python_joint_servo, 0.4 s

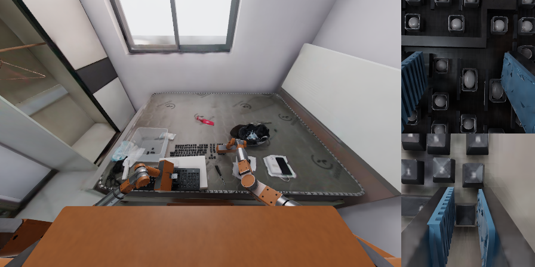R joints 136 -109 -44 -37 -41 52 -14, 629 -211 22, 33 2 -94, 5 -100 0, 15. L joints -91 -75 139 -122 -18 83 37, 347 156 134, 17 -43 -89, -98 -1 -19, 50. Torso joints 23. Base. Camera 59 -2 877, 69 0 -73, 0 -100 0
right.servo_j([2.381, -1.904, -0.759, -0.644, -0.713, 0.914, -0.247])
right.gripper.move(0.015)
left.servo_j([-1.580, -1.301, 2.425, -2.121, -0.307, 1.451, 0.650])
left.gripper.move(0.050)
torso.move(0.023)
base.move(0.000, 0.000, 0.000)

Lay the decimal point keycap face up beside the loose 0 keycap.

right.servo_j([2.381, -1.903, -0.758, -0.647, -0.706, 0.914, -0.253])
right.gripper.move(0.030)
